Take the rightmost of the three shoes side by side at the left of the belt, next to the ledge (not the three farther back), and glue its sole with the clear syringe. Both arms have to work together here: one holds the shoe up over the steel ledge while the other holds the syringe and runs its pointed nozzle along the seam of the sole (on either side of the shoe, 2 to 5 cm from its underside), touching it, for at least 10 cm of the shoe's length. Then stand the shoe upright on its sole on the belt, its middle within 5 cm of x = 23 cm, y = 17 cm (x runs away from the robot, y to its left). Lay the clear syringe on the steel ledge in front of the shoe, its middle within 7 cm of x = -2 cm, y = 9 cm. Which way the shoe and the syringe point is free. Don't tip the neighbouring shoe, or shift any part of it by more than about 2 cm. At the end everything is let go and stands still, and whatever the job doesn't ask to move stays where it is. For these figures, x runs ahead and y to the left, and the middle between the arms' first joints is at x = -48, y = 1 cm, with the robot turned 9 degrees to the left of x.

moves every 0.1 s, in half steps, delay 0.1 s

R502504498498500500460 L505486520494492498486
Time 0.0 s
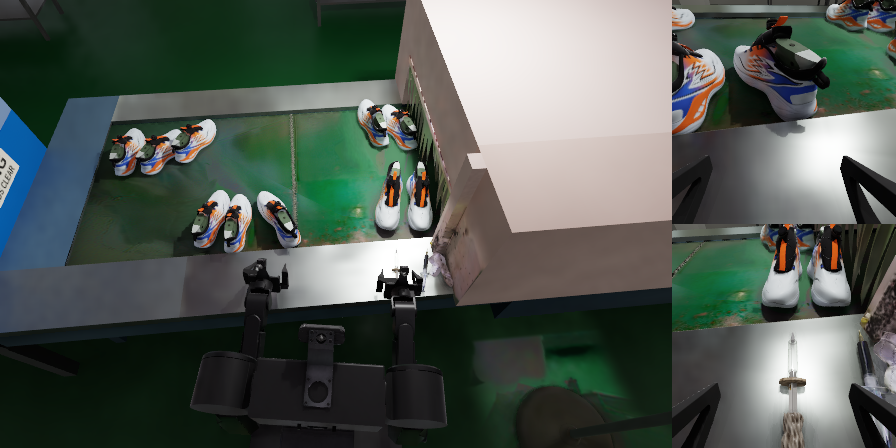C558 R554800392502539592600502497099e561809275 L446800398508538592600498492099e428809285

R502506496496500500460 L514468539490486497486
R502508494494502500460 L530442566492482492493
R502506492492502500480 L534440574488478493500
R500502494 L533466550494490494500
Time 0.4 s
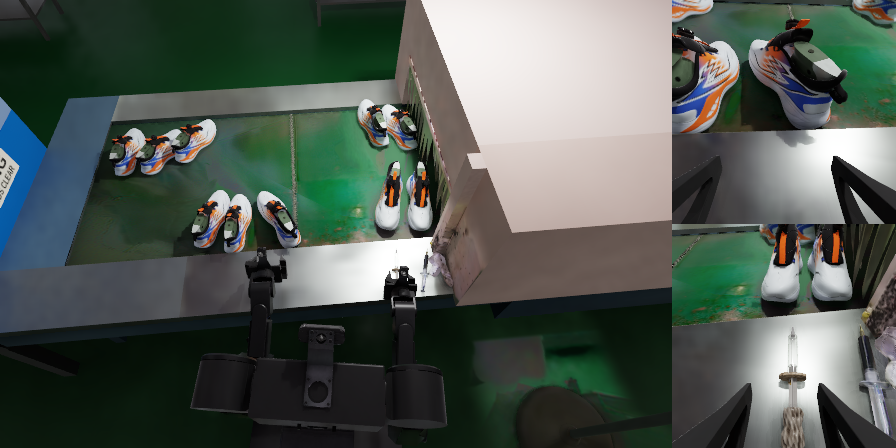C558 R554802391502544590600502497045e561809275 L446795406493549587600497509085e434809296

R500500496496500498500 L533476548492490494500e523486577
R502504494494502498500 L523490549480478495500e523478591
R502504494494502500500 L532472574482478497500
R500504494492502500500 L539464580484478495500
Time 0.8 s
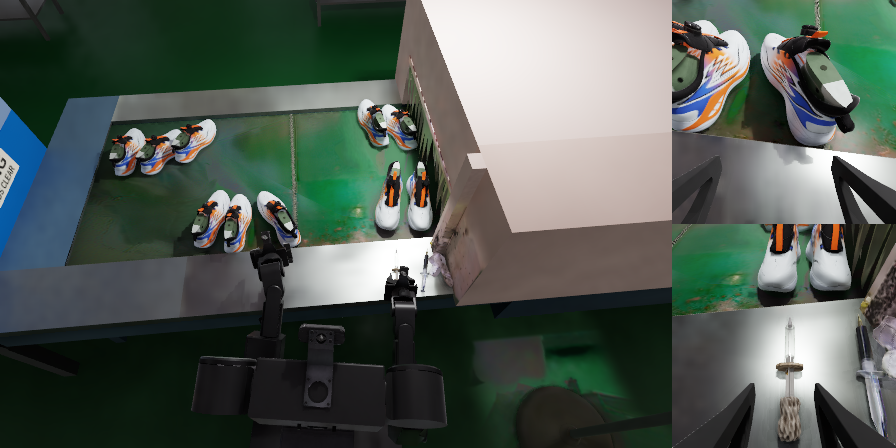C558 R555803389504548587600501496045e561809275 L447791415481558579597496526085e442806313

R502504494492502500500 L542486572480478493500
R500502494494502500500 L536500570478478493500e534446602
R500500496494502500500 L534502568480482493500e518444595
R498500498 L526498563484488501500
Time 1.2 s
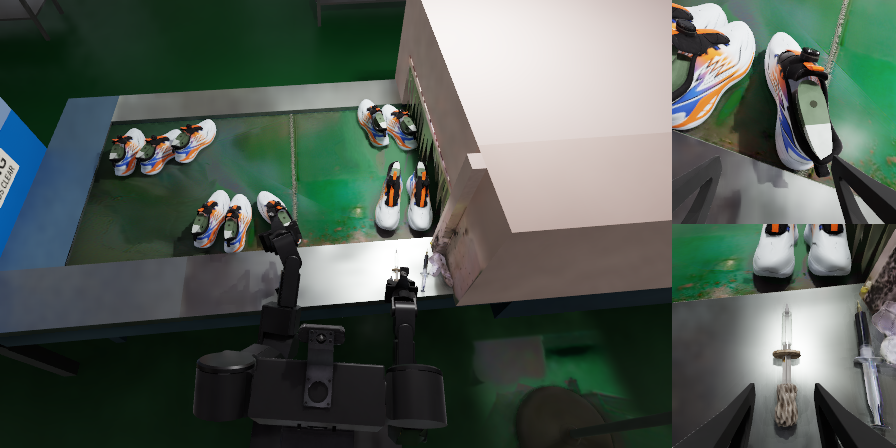C558 R556805387505555583600500494045e561809275 L453789427473570566590495543085e451798332

R498496500498500500500 L517502549488488501500
R498498500 L522504537488492499500
R498494502 L524502531490496499500e504468540
R498494502 L516496527496496500500e494470536
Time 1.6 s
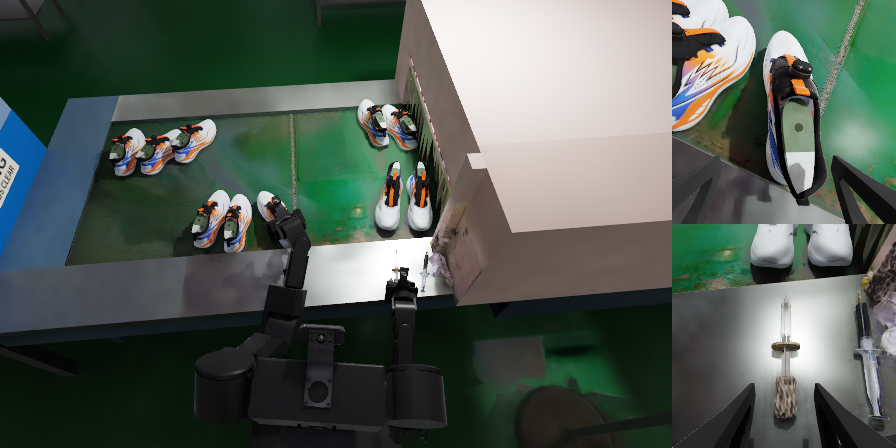C558 R556806386505557582600500494045e561809275 L455790434468575557586497551085e453791342

R498496502500500500500 L513496525496500504500
R498498500 L503498522496498504500
R498496502 L501496522498496502500
R498496502 L503494522498496500500
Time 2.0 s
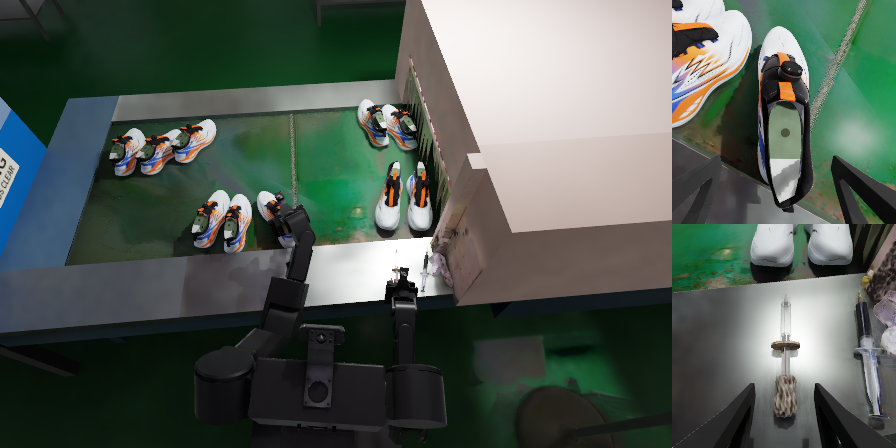C558 R556806386505557582600500494045e561809275 L456790437466576555585499553085e453787346

R500496500500500500500 L507492522e492474529
L507492516e489482521
R498496502 L503490510
L494492506
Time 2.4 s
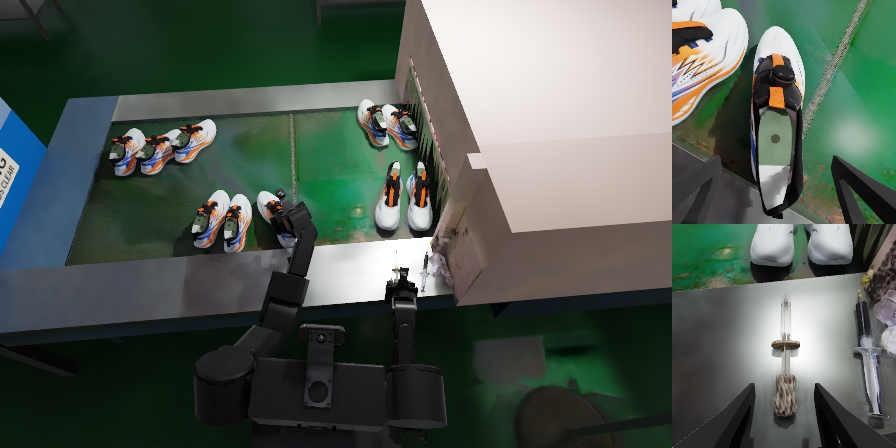C558 R556806386505558582600500494045e561809275 L458790439467578554584498554085e453785349

L494492506
L496492506
L496492506
L496492506
L498492504
L500496502
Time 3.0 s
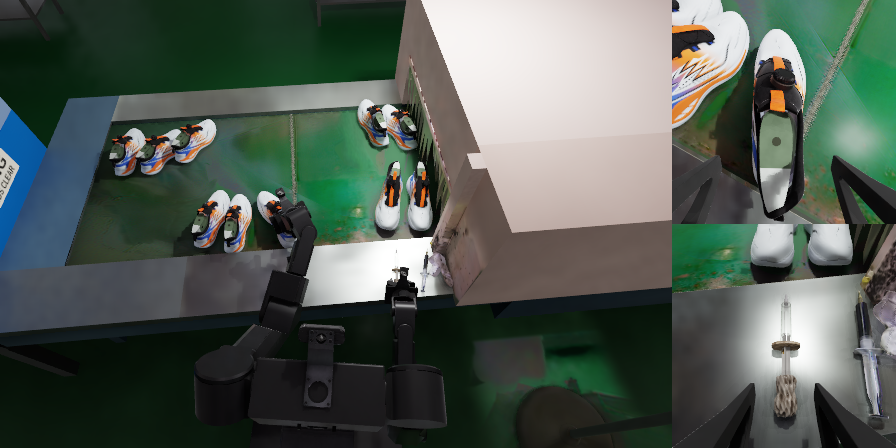C558 R555806386505557582600500494045e561809275 L457789440466577554584499554085e452784349

hold
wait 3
R500512504 L495510510
R500524508 L487522519
R503546512496502500500 L480540527496498498500
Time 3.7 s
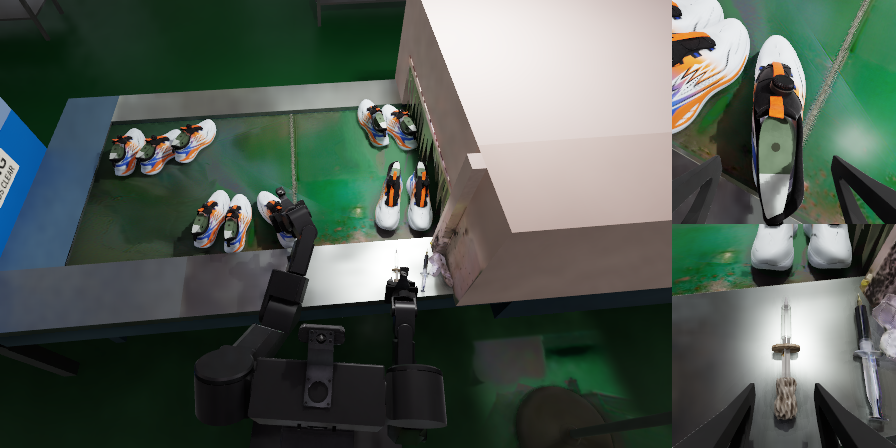C558 R556806387505556583600500494045e561809275 L457790442466576556585500553085e452783350

R503562512 L472550534496496498500
R501558510 L470552534496496498500e477478523
R500552508 L472550530494496498500e475478523
R498538504 L471536524496498504500
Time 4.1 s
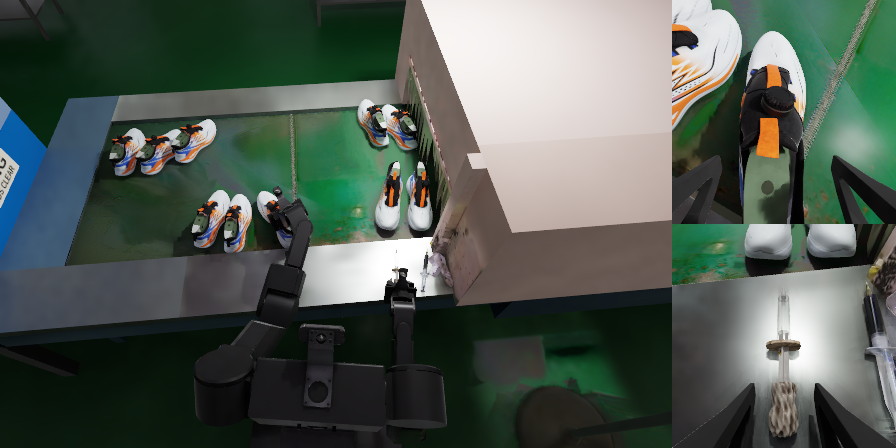C558 R556814390506556582600500492045e560809275 L451799449465576555584500554085e450781353

R498530502 L487528515
R498522502 L494522508
R498520502 L496520506
R498516502 L498512504e486490509
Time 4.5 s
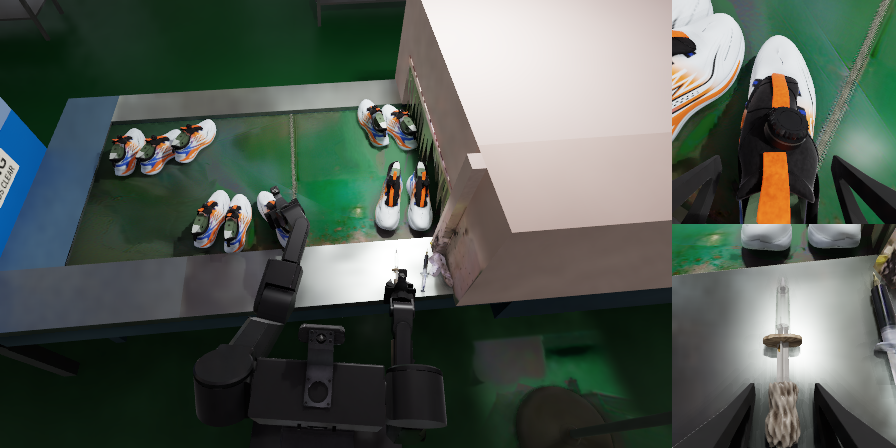C558 R557818390506557582600500492045e560809275 L449803452464576554584501555085e448778355

R498514502 L500506502e484492509
R498514500498500500460 L492498504500502504460
R498514498498500500460 L498500502500500500460
R496514498496500500469 L500500500500500500460
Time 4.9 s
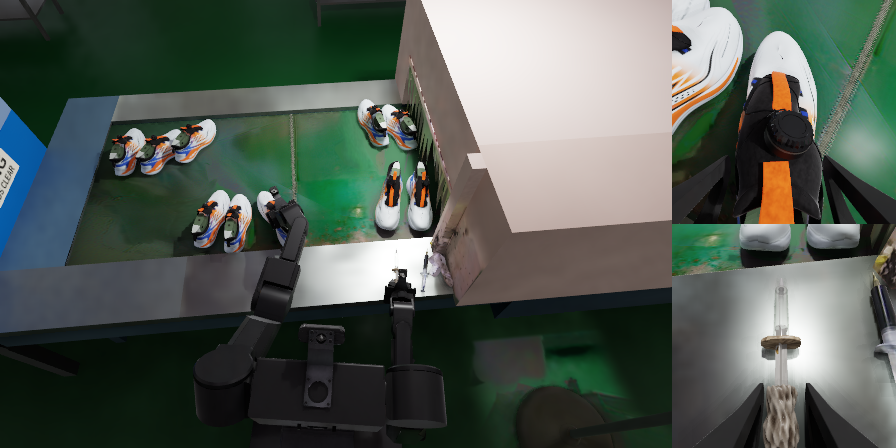C558 R557817391507556583600500491015e560809276 L449804452465577553584500555060e446777356

R496514496496498500485 L502500500500500500460
R496512496496498500486 L502502500500500500460
R498512496498500500486 L502500500500500500460
R498512496
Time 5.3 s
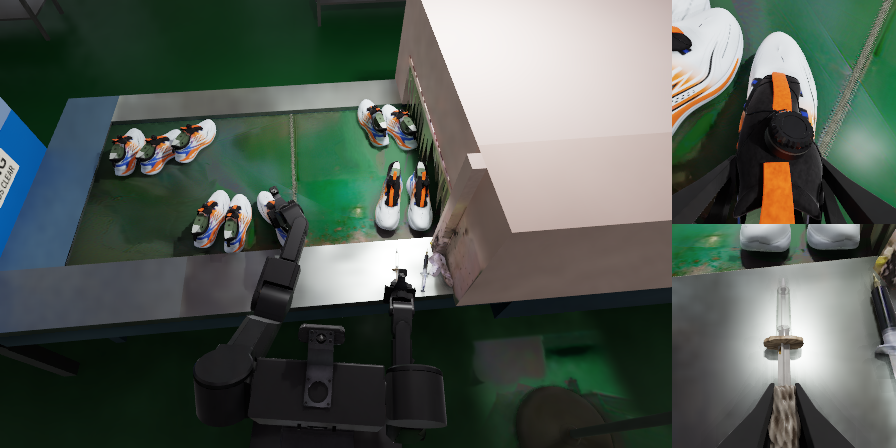C558 R556818391507556583600500492015e560809276 L449804452465577553584500555060e446777356

R500510498
R500496498 L505484514502500502490
R500480498 L510466527504500504490
R498456498500492500490 L522430533506500502490
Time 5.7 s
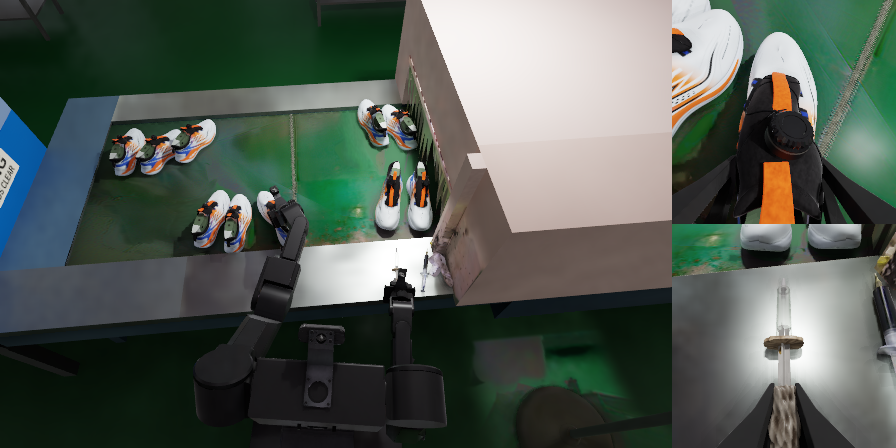C558 R556818391507558581600500492015e561809277 L448803453463577552583502555060e447775358

R498434500504484500490 L534396534508502500490
R494420506508478498490 L551372515512516501490
R495408512512476495490 L562362492514526499490
R477420513512474497490 L548396465518532499490e455532479
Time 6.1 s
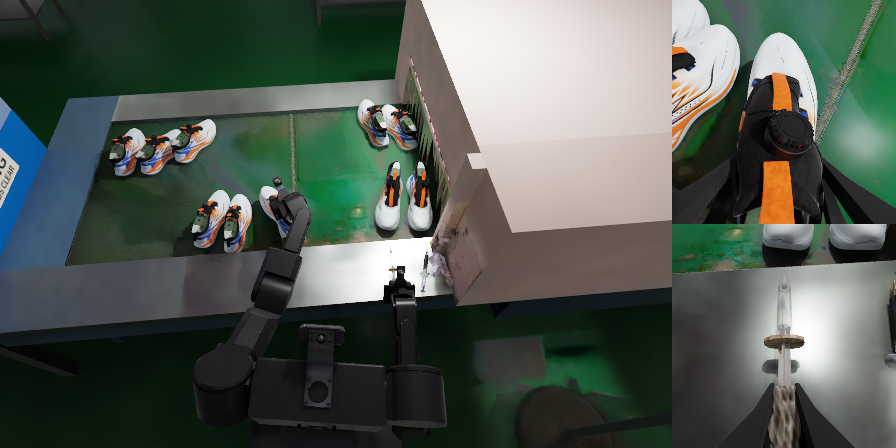C558 R552810390494561579600502507015e565808279 L457790453469579552588503548060e445772360

R465438510510474497490 L523440445516534499490e436552462
R476460505508484498490 L496472458512520501490
R476466507508484500490 L503482454510520499490
R464470506508476500490 L521470449510532497490
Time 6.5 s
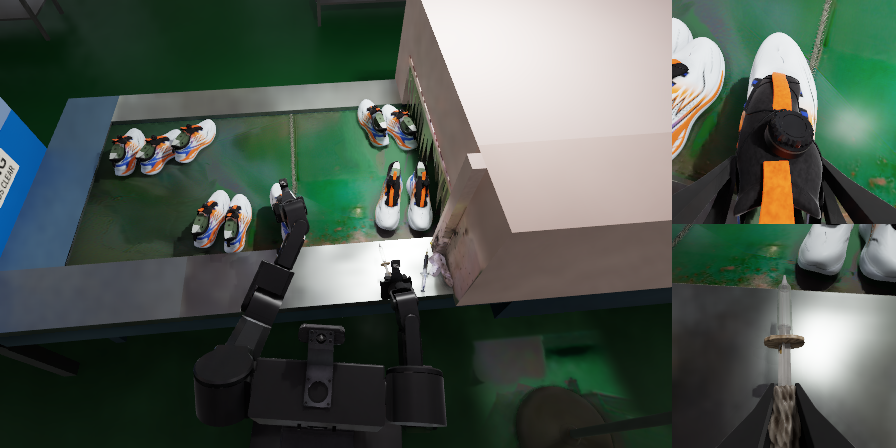C558 R545805391481559578598502521015e570807283 L459788444478579557595504532060e437780353

R461472510508472498490 L524458438514538495490
R461478510506472498490 L516466435512536495490
R463482510504474498490 L512470435510534495490
R461482510504474498490 L516470433510534497490
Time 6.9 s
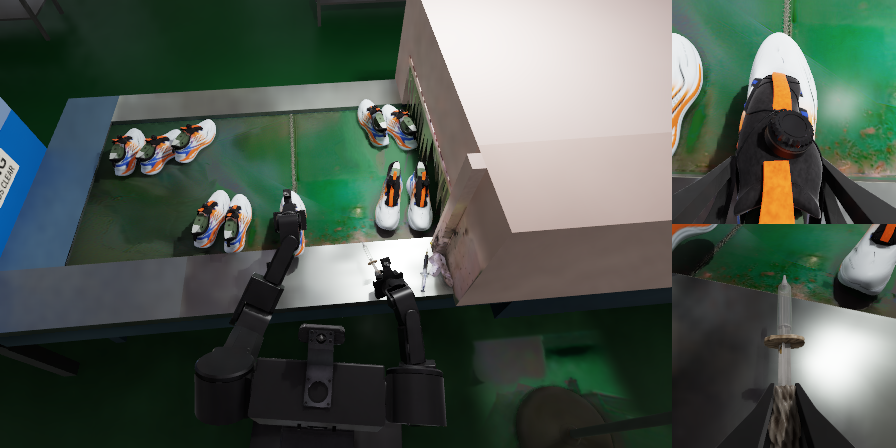C558 R535803392466558574591501541015e573806288 L463787432496579561600501506060e428786346

R457482511504474500490 L518470433510536497490
R457484511504474500490 L518472429510536495490
R478486507504484498490 L507472455510520497490
R482486507504488498490 L508472459508516498490e461496486
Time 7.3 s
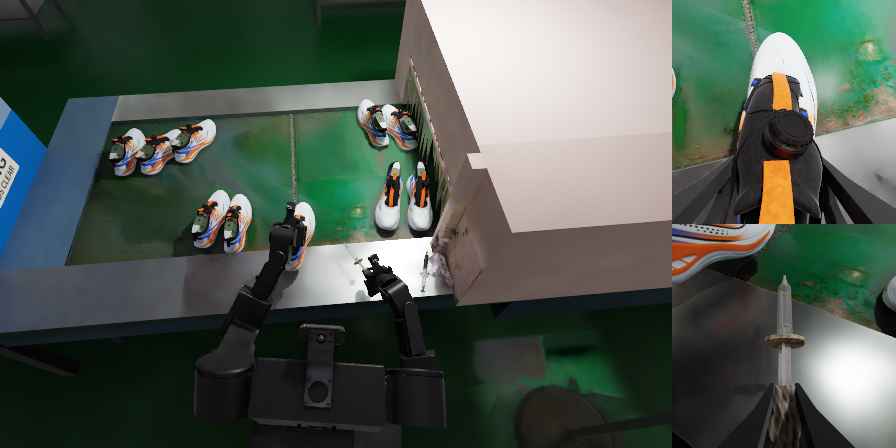C558 R526802394454558567583501556015e575804294 L466787420510579560599500484060e420789339

R478486505504488500490 L512472459508520498490e457492490
R472484508504488500490 L509470455510520499490
R478482507504490500490 L510474461508514498490
R486484505504492502490 L510478471508510496490e472492496
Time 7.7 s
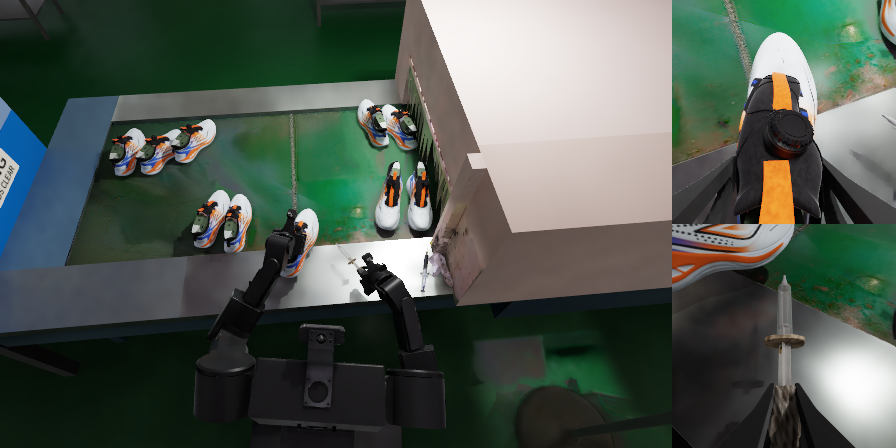C558 R521802394449558563578500562015e576803297 L468786414516579559596500473060e413788337

R492484504504494502490 L509480477508508496490e466486500
R492486504 L501476480508508502490
R490484505 L507470482508508498490
R490482505504496502490 L511470479508508496490
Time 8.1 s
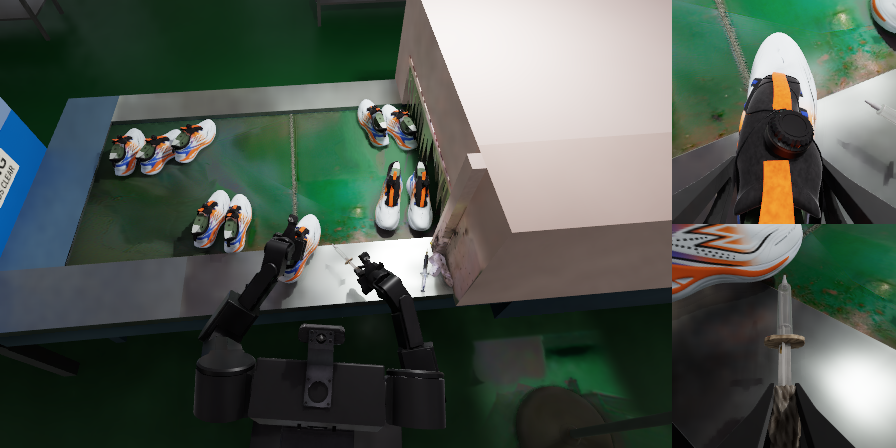C558 R519802394447559562576501565015e576803299 L468787410518579558595500469060e408787336

R490484505504496502490 L509476479508508496490e470480504
R488482507504496502490 L507480478506508496490e464476506
R490484505504496502490 L501476482506508502490
R492482502 L508460496512504497490
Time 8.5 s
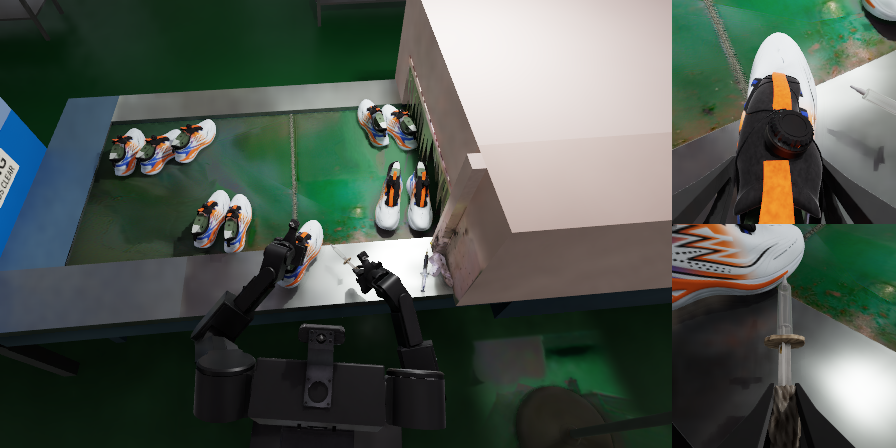C558 R518802395446559560575500566015e576803300 L468789406520581556594500466060e405785336

R494482502 L510460499512502495490
R496482502 L508464502510502495490
R496482502 L508464502510502495490e495490510
R496482502 L506464502510502495490e495490510
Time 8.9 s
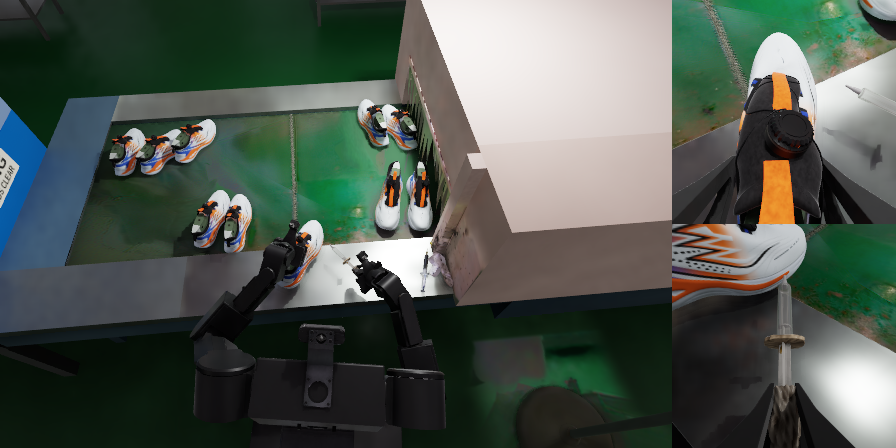C558 R518802395446559560575501567015e576802300 L469789406521580556594500466060e404785336

R496484502 L506462502510504497490
R498488500 L504470504508502498490
R498490500 L500482502
R500494500 L500494500
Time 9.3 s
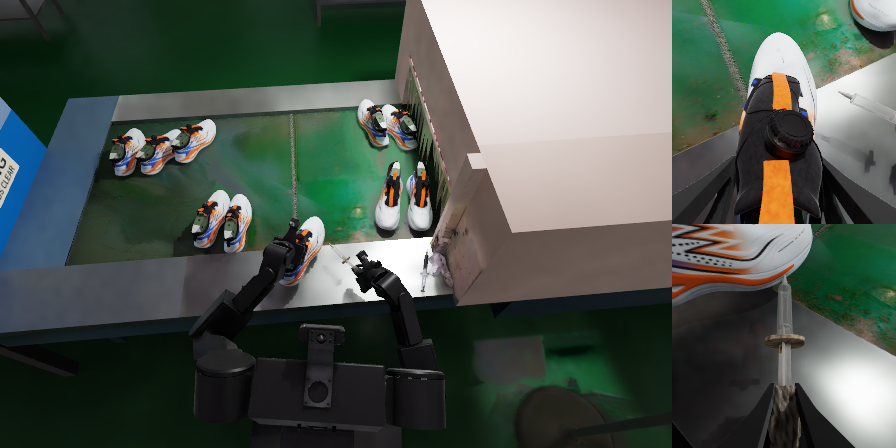C558 R517801395445558560574500567015e576802301 L470785406522578559593500464060e404784337

hold
hold
hold
R488500503
R476500505
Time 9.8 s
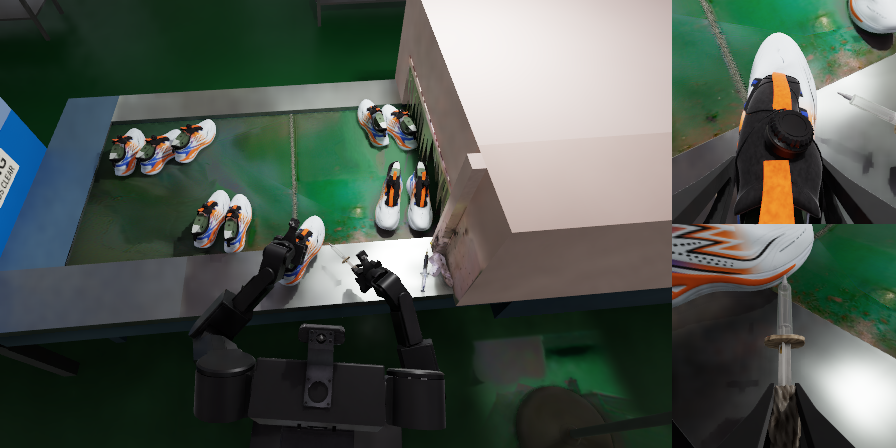C558 R517800395445558561574500567015e574803301 L470784406522577559593500464060e404783337

R466502506500502498490
R466506506
R466508504
R470510504
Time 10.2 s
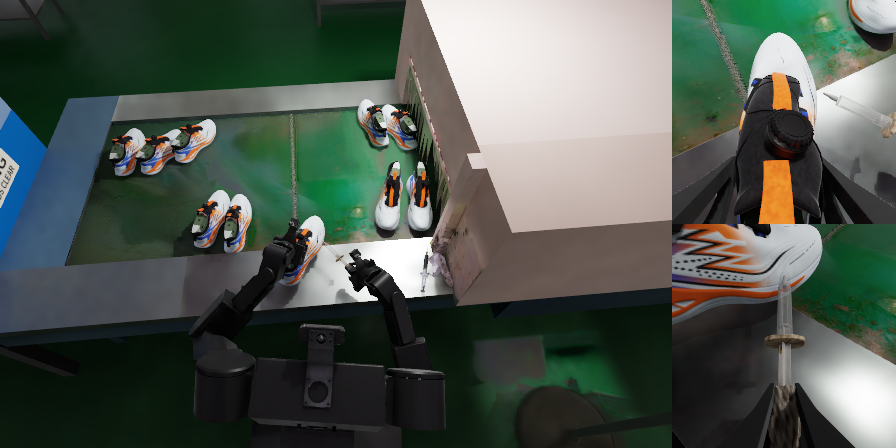C558 R510799396445557562575500567015e570804303 L470784406522577559593500464060e404783337

R477510491
R483512479
R484512469
R482510461
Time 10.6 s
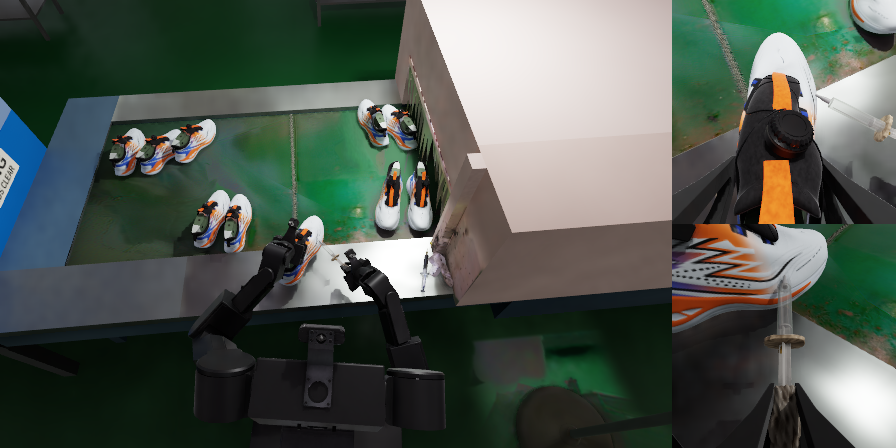C558 R508798395446556563576500566015e568805302 L469784406522577559594500465060e403783337

R480512461
R478510463
R476510463
R476510461
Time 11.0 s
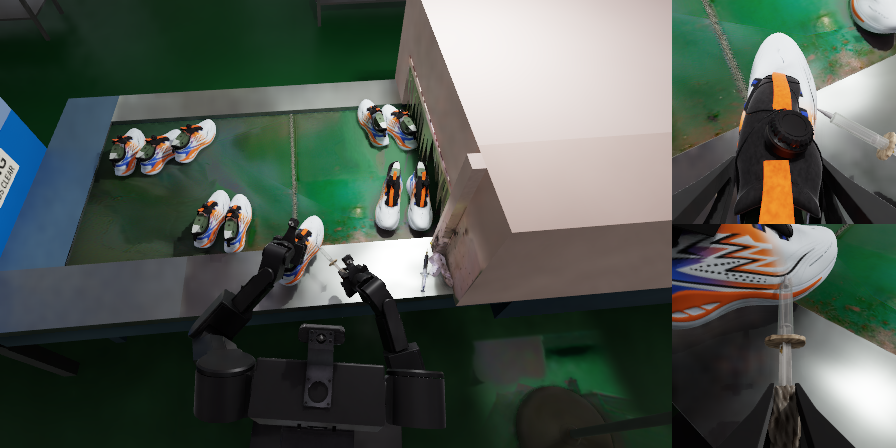C558 R505798390447557563576500565015e566806298 L469784406522577559594500465060e403783337

R474510459
R474512459
R474510461
R474510461
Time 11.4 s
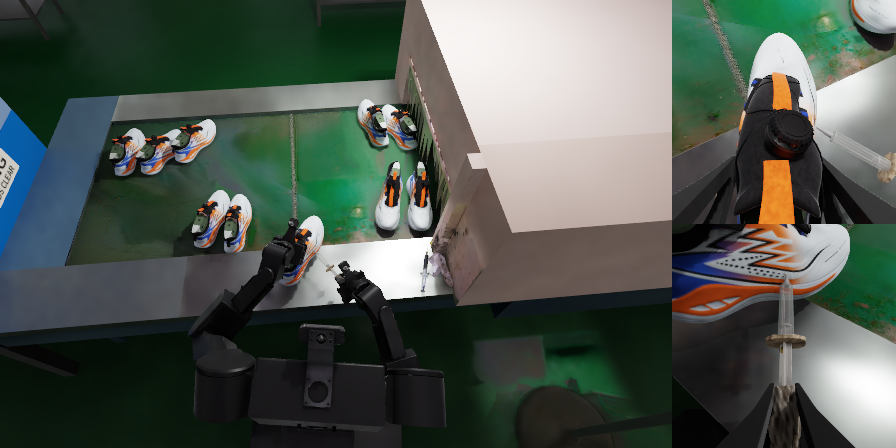C558 R502799384447557563576499565015e564808293 L469784406522577559594500465060e403783337

R474508461
R474508459
R476510459
R478510459
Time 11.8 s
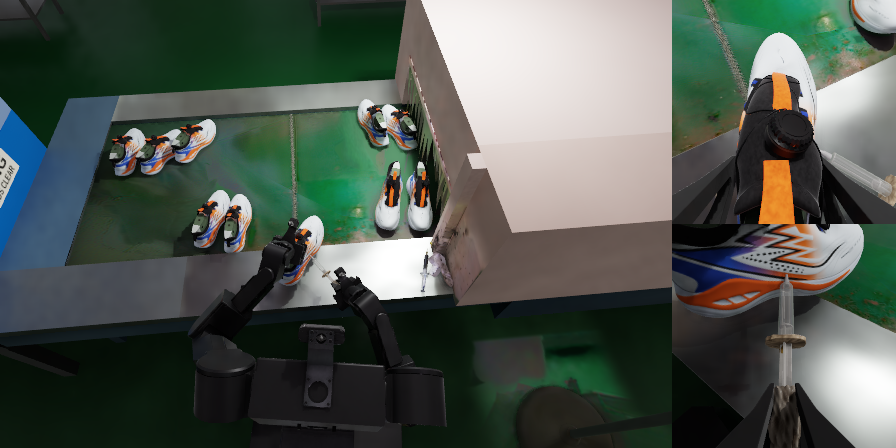C558 R499799379447557563576500565015e562808290 L469784406522577559594501465060e403783337

R480508461
R478508459
R478508459
R478508459
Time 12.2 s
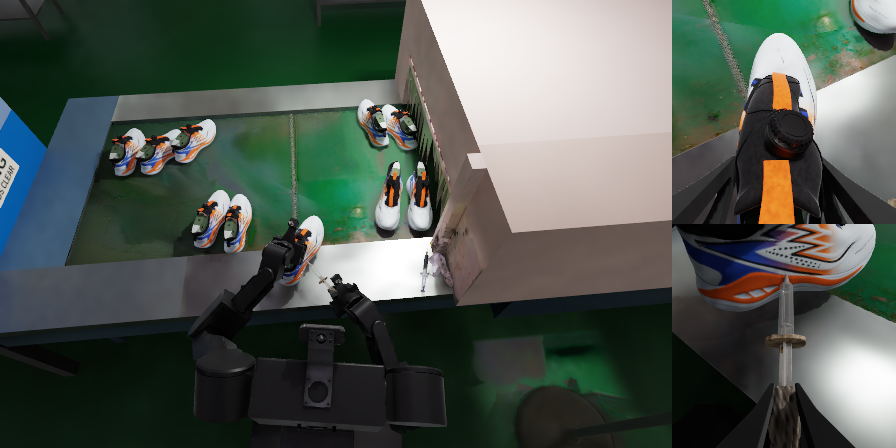C558 R497799373447557563576499565015e560809285 L469784406522577559594501465060e403783337

R482508471
R483508475
R482508473
R480508469
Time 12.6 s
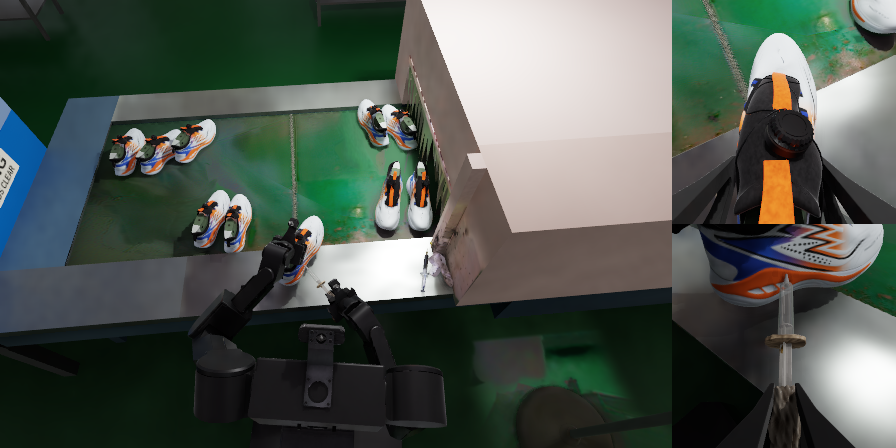C558 R496799370447557563576499565015e559810282 L469784406522577559594501465060e403783337

R485508475
R485508479
R483508477
R482508473
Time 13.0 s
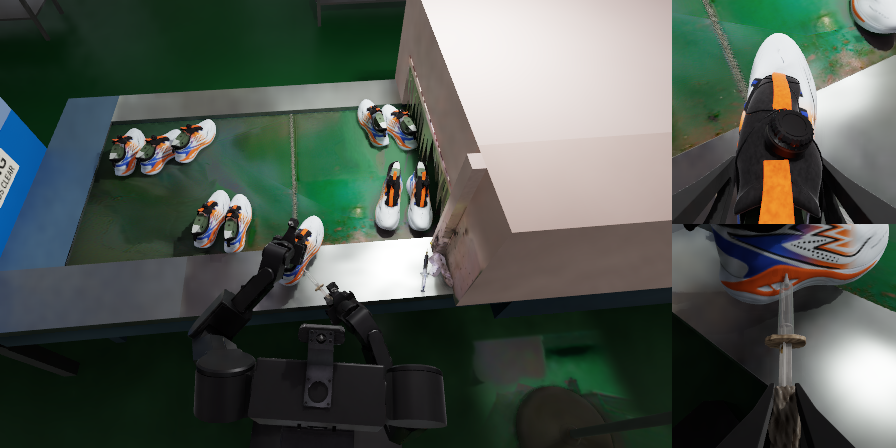C558 R494799368447557563576499565015e558810280 L469784406522577559594501465060e403783337

R480508473
R485508479
R487508485
R487508487
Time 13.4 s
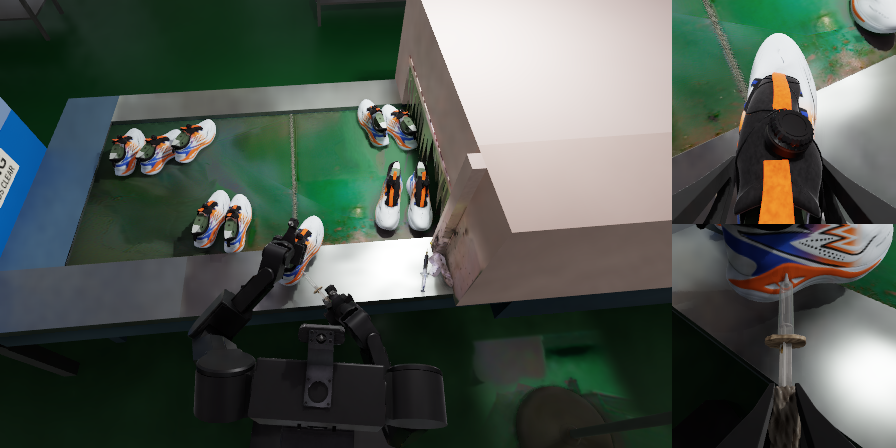C558 R494799366447557563576499565015e557810278 L469784406522577559594501465060e403783337

R487508487
R487508487
R489508487
R489508489
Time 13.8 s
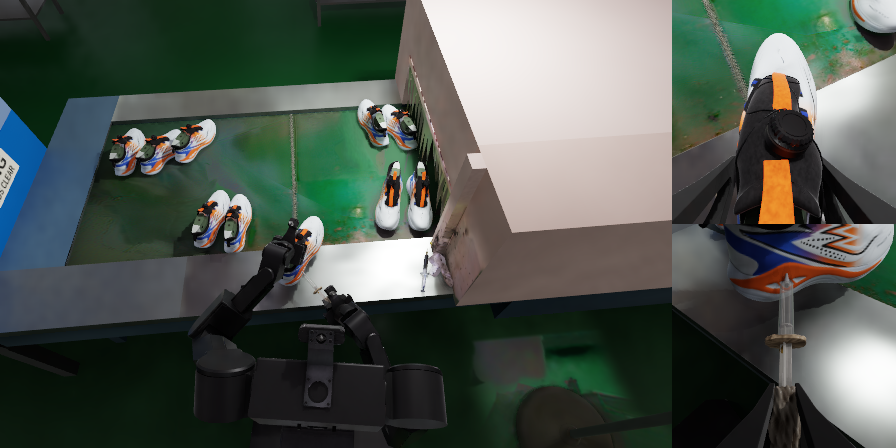C558 R493799365447557563576499565015e557810278 L469784406522578559594501465060e403783337

R491508490
R492508492
R492508492
R505506488
R521506483
R537506486 L512502527
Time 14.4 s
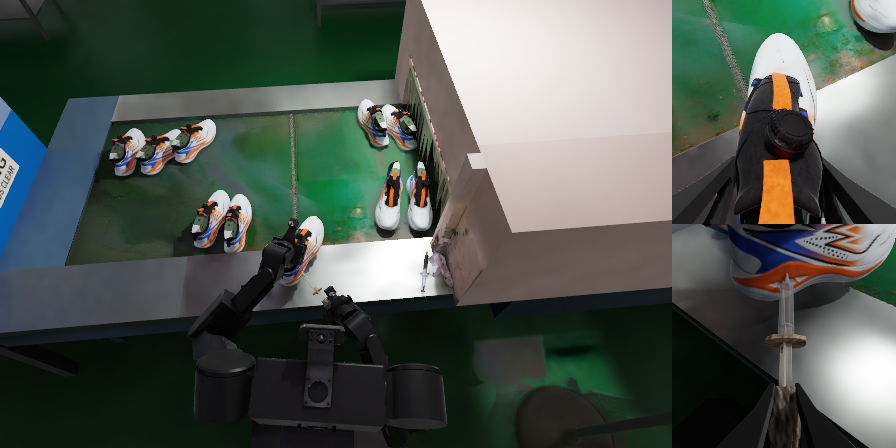C558 R492799363445557561575501567015e558810277 L469784406522577559594501465060e404782338

R556506501 L521506555e509468544
R564508526502506498490 L523510577e515458557
R560512539502506496490 L507514582498494506490
R559518547500506496490 L503520580496492502490
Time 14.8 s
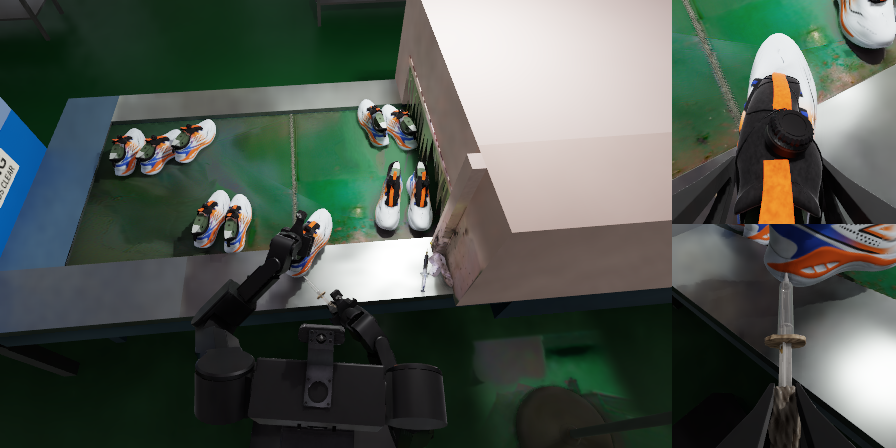C558 R499800363443556559573502568015e564808276 L476784420524575561593500463060e408778346

R549514543502506496490 L505522550494496502490
R545518547502508494490 L507518552494496502490e516472533
R537522554500506496490 L510516566e520466539
R542524568500506496490 L509512582498496506490
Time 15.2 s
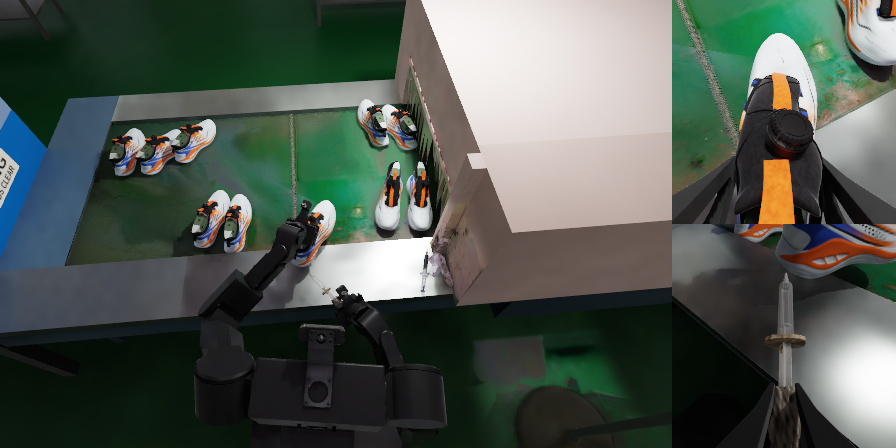C558 R501803368442556560573502569015e567808279 L480786428525577559593499462060e412774351

R541518554500506494490 L499510558498494504490
R541520550498506496490 L501518552496494502490
R539520554 L506522562496496502490
R548522567500508496490 L512518575494496502490
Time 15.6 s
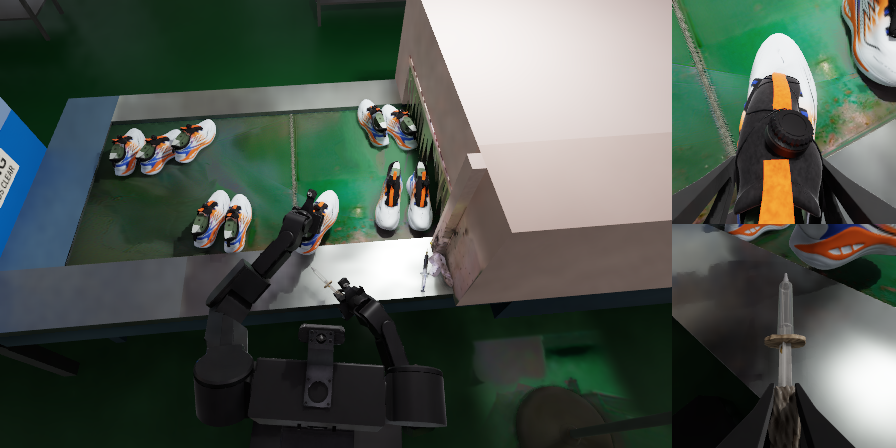C558 R503806376442556559572501569015e569807285 L484788439524576560593500463060e418770357

R543516552500508496490 L503508556496496502490
R541520546500506496490 L499514556496494502490
R539526548500506496490 L502526564496494502490
R545532557498508496490 L508532572494494502490
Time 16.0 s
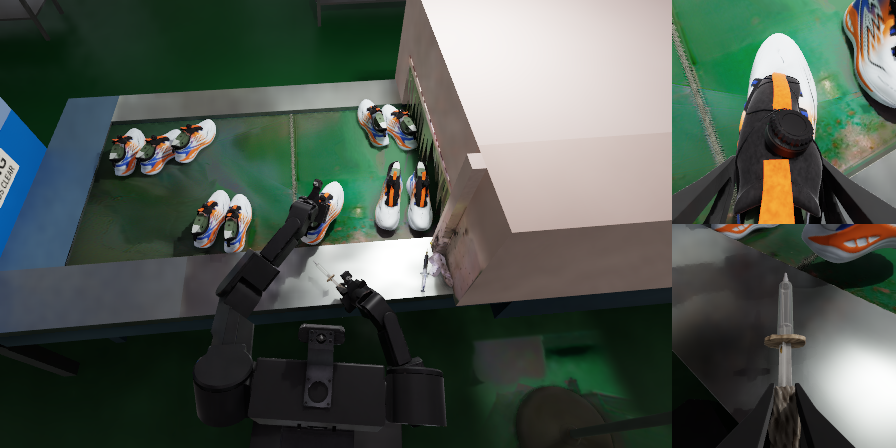C558 R505809383442556559572501569015e570806290 L488789451524576561593500463060e426765363

R541522546500506496490 L501520548494496502490
R538524532500508496490 L492540535494494504490
R535528524500508496490 L488566531496496502490
R535530522498506496490 L489576525494496504490
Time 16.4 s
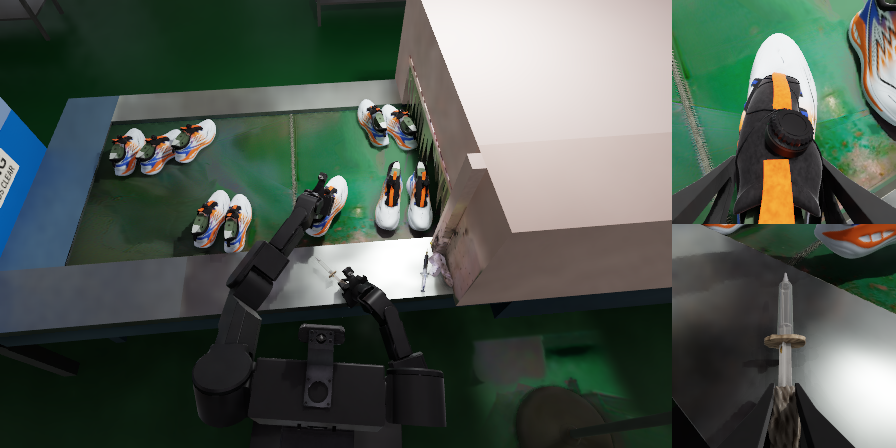C558 R506813387442556560572501569015e571806293 L491794459525575561593500463060e433761366

R533526518498506496490 L485564511492494504490
R533520518500508496490 L482544505496496502490
R531514516502506496490 L484524505
R529514512500506496490 L486520501
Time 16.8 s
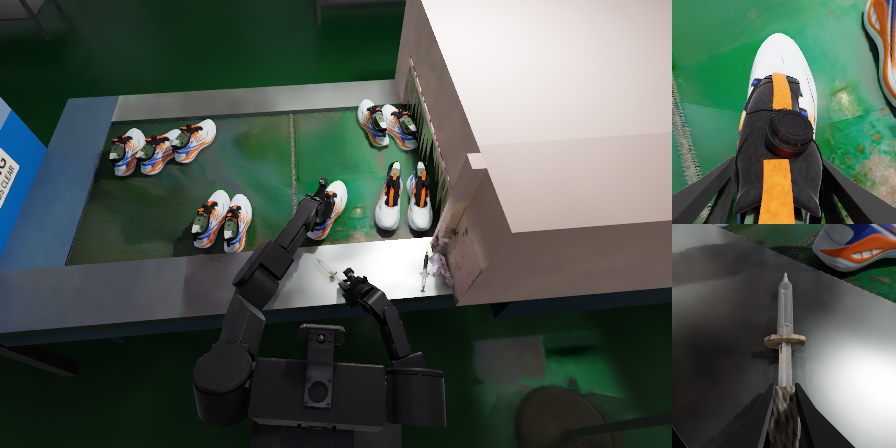C558 R506816388442556560572501569015e571806293 L491802461524576561593500464060e437760367

R531510512500506494532 L486520499496496502527
R531506514500506496532 L488516499496496502527
R531504514500506496526 L492516496496498502524
R529506512500506496507 L488524493494498502505
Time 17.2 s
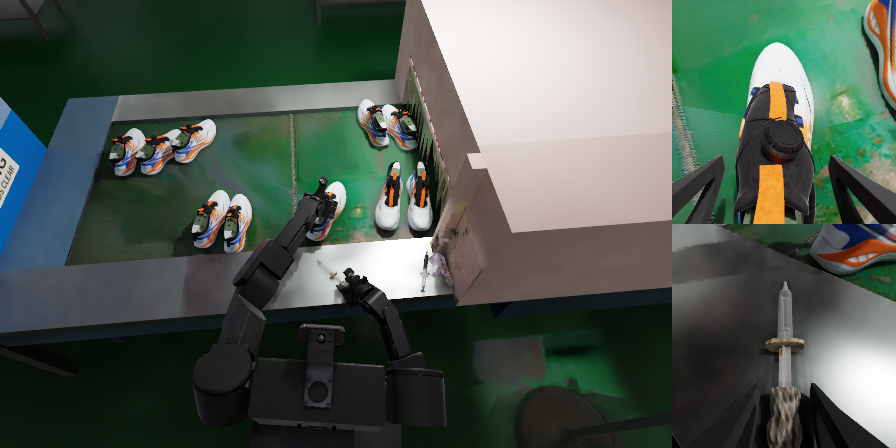C558 R507817388442556560572501569044e571805293 L492800462524575562593500464085e437760367

R529506512500506496500 L483532491492498502500
R525504511 L482530493492498502500
R517502509 L484524495494498502500
R512488503 L481510487496496502500
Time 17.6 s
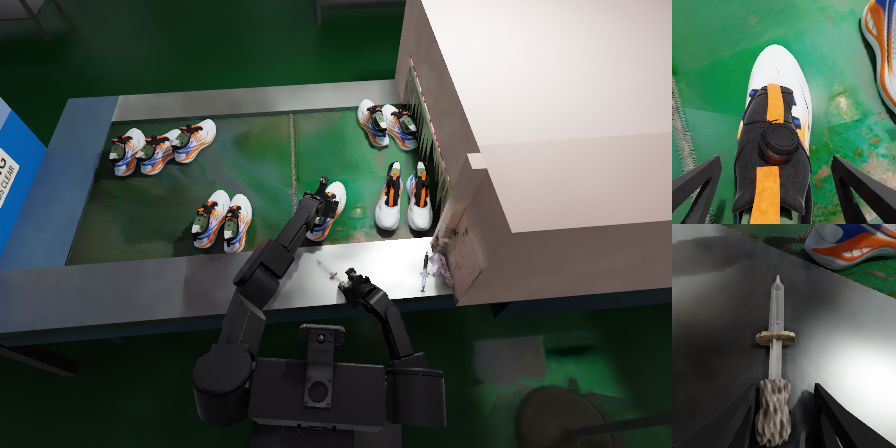C558 R509818389444557560573500568044e572805292 L491801461524576561593500464085e436760367

R512476497 L483492477
R512458495 L486464467
R510444491 L484440467
R505428490 L489420475506504500500
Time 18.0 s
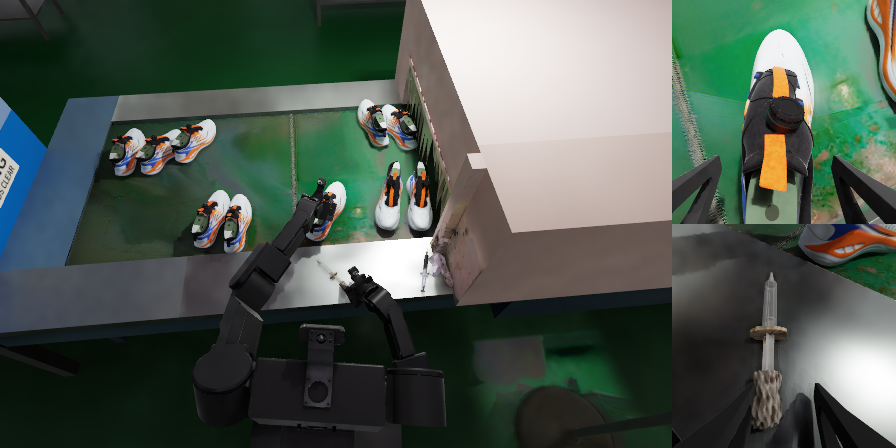C558 R512814388446559560574500567045e574805292 L488796456522578558594499466085e432762365

R507418488 L495412478506504500500
R506424492506498504500 L497424486
R504436498508498504500 L496434496506502498500
R502462500 L492454504e496496502
